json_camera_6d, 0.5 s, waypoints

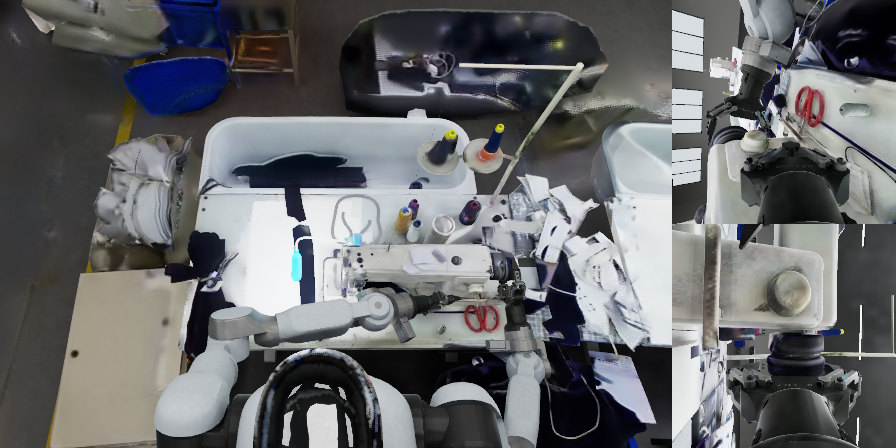R 475 102 1318, -10 -98 19, -2 -19 -98, 101. L 347 213 1343, 86 -3 51, -42 53 74, 0. Camera 1416, -1 -39 -92
{"right": {"position": [0.475, 0.102, 1.318], "rotation": [-0.995, 0.101, -0.002, -0.018, -0.192, -0.981], "gripper": 0.101}, "left": {"position": [0.347, 0.213, 1.343], "rotation": [0.293, 0.844, -0.448, -0.416, 0.535, 0.736], "gripper": 0.000}}

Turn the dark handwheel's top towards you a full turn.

{"right": {"position": [0.472, 0.101, 1.317], "rotation": [-0.995, 0.076, -0.059, -0.016, -0.732, -0.682], "gripper": 0.102}, "left": {"position": [0.347, 0.213, 1.343], "rotation": [0.294, 0.844, -0.448, -0.416, 0.535, 0.735], "gripper": 0.000}}
